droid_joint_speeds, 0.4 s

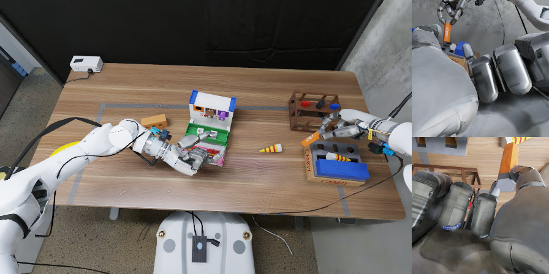R joints -65 -62 19 -112 -5 -26 53, 510 -385 210, -10 40 -91, -86 43 29, 20, tips -60 -149 228, -59 -179 229, -28 -145 132, -7 -147 129, 13 -153 122. L joints -2 48 86 -76 160 63 46, 458 -39 240, 31 -84 45, -80 -48 -35, 38, tips -69 144 219, -70 192 220, -33 152 123, -12 153 120, 8 159 113. Camera 157 1 848, 46 0 -89, 1 -100 0

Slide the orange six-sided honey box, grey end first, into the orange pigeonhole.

[0.31, 0.31, -0.28, -0.20, 0.36, -0.31, 0.07, 0.96, 0.000, 0.000, 0.000, 0.000, 0.000, 0.000, 0.000, 0.000, 0.000, 0.000, 0.000, 0.000, 0.000, 0.000, 0.000, 0.00, 0.00, 0.00, 0.00, 0.00, 0.00, 0.00, 0.57, 0.000, 0.000, 0.000, 0.000, 0.000, 0.000, 0.000, 0.000, 0.000, 0.000, 0.000, 0.000, 0.000, 0.000, 0.000]
